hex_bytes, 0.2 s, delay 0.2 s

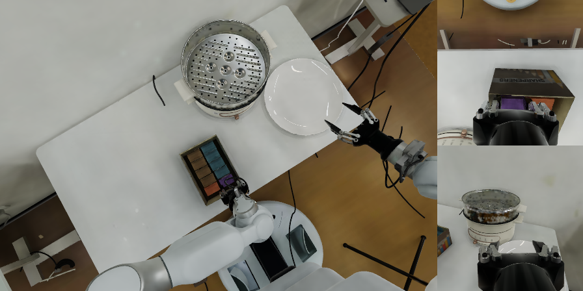R 347 791 202, -58 45 67, 71 -12 69, 71. L 27 987 -6, -19 91 36, -88 0 -47, 45. Camera 1059, -1 99 13, 100 1 0

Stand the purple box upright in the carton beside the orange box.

8008008008008008003458067FE803800800800892
